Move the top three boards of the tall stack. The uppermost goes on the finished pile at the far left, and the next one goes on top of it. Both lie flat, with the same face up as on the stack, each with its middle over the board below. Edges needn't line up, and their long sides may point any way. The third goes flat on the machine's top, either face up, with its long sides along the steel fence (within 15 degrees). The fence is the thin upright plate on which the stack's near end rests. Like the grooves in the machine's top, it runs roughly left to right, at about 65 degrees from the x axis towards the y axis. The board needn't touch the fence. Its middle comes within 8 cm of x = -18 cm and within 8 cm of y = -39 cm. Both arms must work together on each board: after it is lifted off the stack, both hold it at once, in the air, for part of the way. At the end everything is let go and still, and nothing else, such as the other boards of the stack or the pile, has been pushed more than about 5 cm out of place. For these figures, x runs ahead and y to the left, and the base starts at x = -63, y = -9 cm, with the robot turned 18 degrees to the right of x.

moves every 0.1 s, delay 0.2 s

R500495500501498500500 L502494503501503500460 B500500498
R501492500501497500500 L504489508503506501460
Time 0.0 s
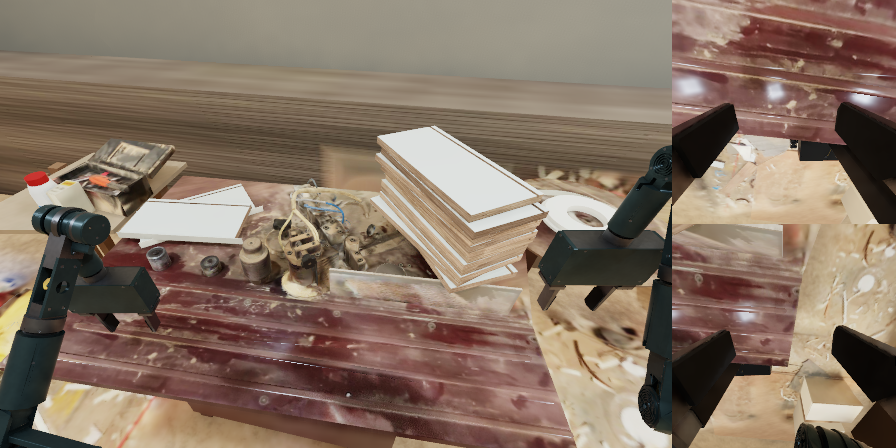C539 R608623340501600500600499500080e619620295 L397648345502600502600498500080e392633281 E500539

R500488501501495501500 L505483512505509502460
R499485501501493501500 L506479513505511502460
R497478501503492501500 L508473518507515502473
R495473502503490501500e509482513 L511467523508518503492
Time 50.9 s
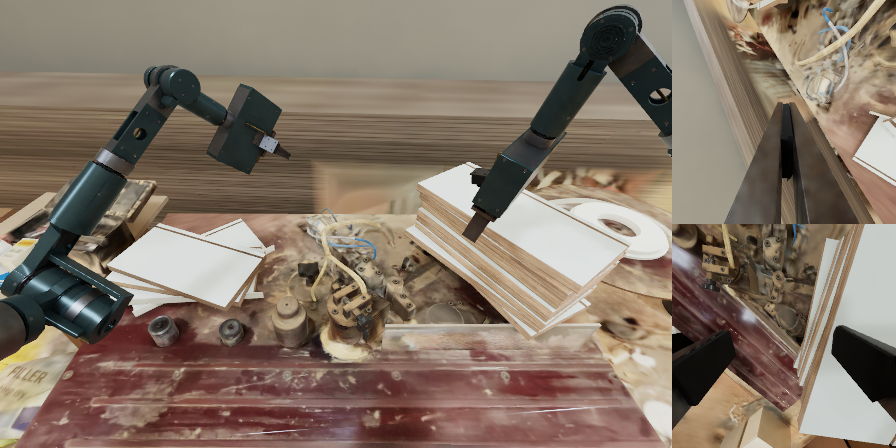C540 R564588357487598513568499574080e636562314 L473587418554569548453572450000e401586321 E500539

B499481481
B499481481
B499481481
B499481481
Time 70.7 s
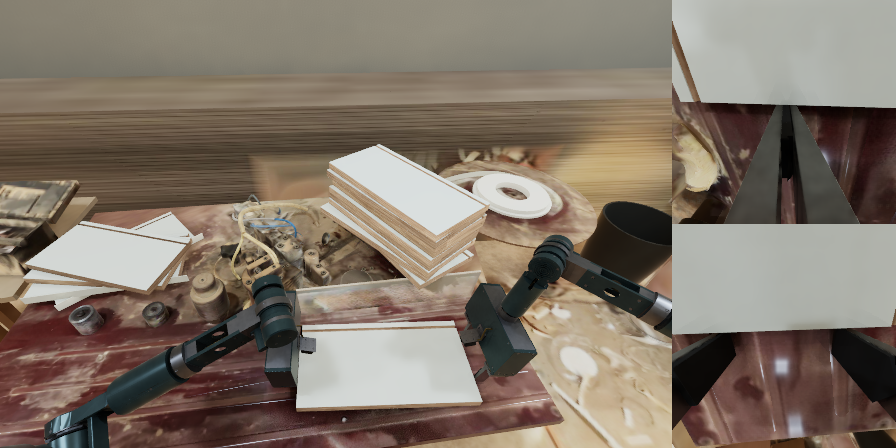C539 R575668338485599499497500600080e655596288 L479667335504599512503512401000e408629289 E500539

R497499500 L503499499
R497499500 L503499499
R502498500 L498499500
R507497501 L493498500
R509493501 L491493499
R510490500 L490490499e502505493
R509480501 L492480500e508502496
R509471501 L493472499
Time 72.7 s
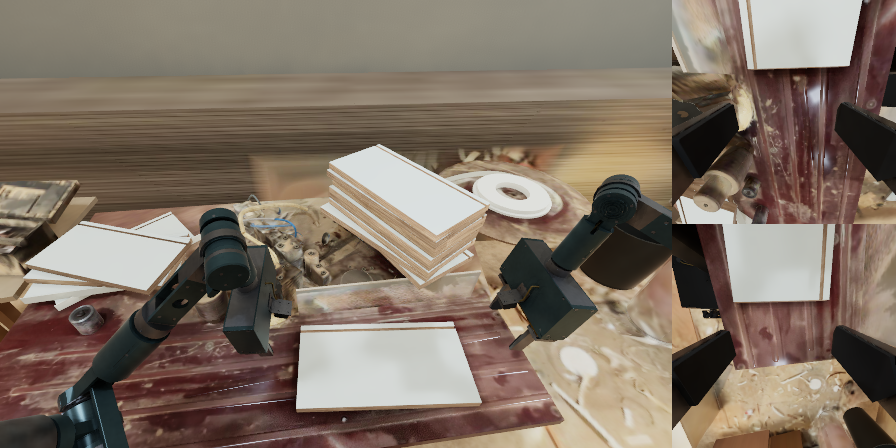C539 R584637338483598500496499600080e663583288 L471636335506599512503512401080e412623297 E500539

hold
hold
hold
hold
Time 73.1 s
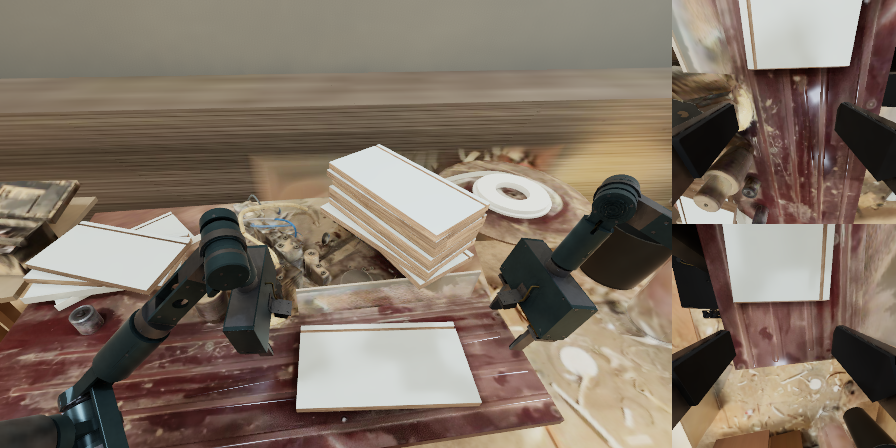C539 R584637338483598500496499600080e663583288 L471636335506599512503512401080e412623297 E500539

hold
hold
hold
hold
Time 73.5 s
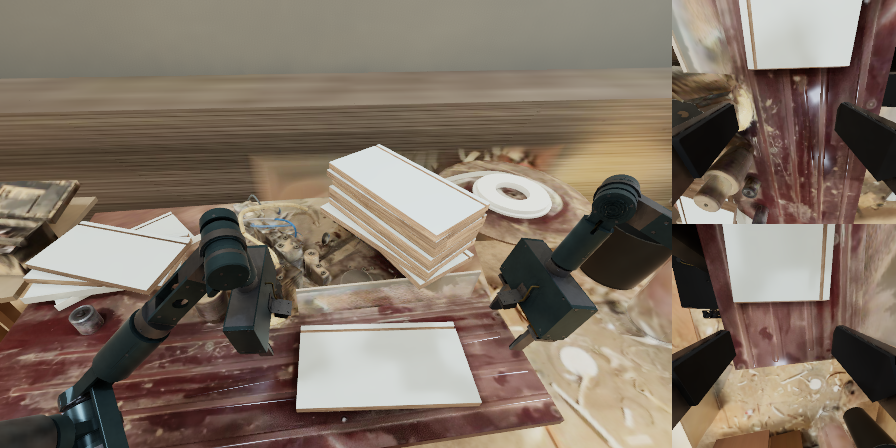C539 R584637338483598500496499600080e663583288 L471636335506599512503512401080e412623297 E500539

hold
hold
hold
hold
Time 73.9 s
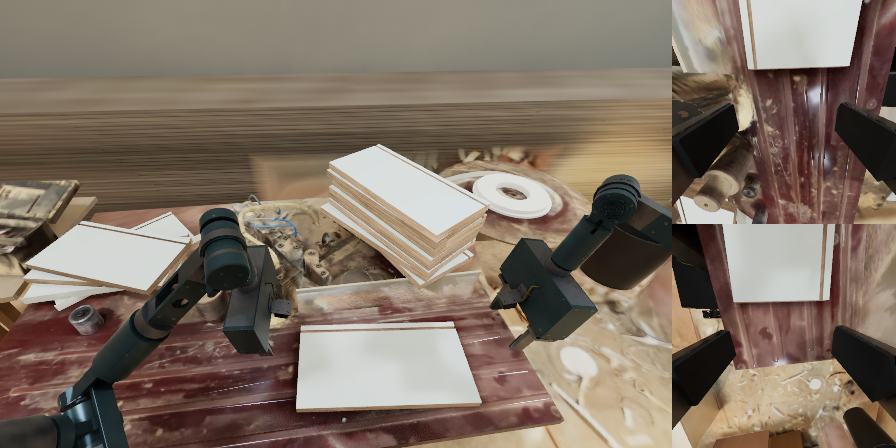C539 R584637338483598500496499600080e663583288 L471636335506599512503512401080e412623297 E500539

done
